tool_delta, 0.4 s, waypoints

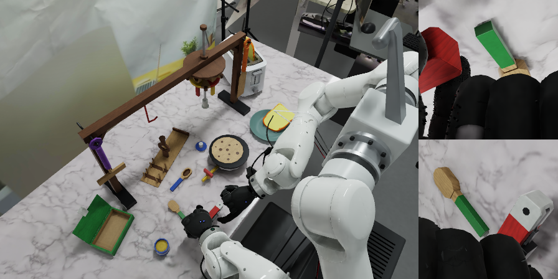R 64 967 447, -7 95 30, 86 -10 51, 89, tips -28 -95 215, -9 -209 213, 12 -122 113, 25 -126 115, 25 -115 98. L -29 1001 369, 23 94 26, -77 1 64, 19, tips -10 151 189, 0 167 191, -8 130 109, -4 126 98, 9 126 85. Camera 1052, 0 81 59, 100 0 0

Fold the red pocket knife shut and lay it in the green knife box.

R497501500500500499502t501500500i500500500 L499502494499500500481t500500500i500500500
